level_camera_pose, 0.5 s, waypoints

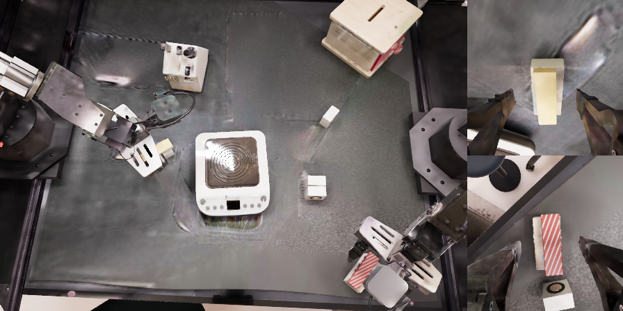R 250 752 31, -28 91 -30, -74 -1 67, 64. L -177 762 276, 17 98 11, -53 0 85, 64. Camera 800, 0 94 33, 100 0 0
R563688258472591470426499567064 L456691319517598511447500585064

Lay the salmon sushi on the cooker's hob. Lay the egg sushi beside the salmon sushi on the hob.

R563695258473592471426500567064 L456695320517598511447500585064
